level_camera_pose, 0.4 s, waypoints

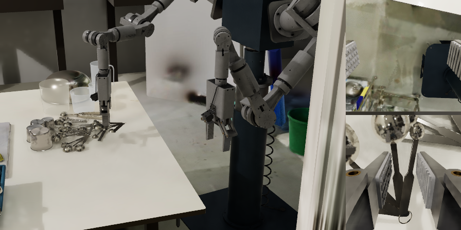R -260 764 1714, -1 100 0, 0 0 100, 25. L 136 663 1308, -2 100 -2, -46 1 89, 81. Base. Camera 838, 0 40 92, 100 0 0
R435691679499600500500500600025 L534666577498600498454501589081 B500500500

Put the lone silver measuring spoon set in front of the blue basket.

R435691679499600500500500600020 L534666577499600498453501589081 B514515521
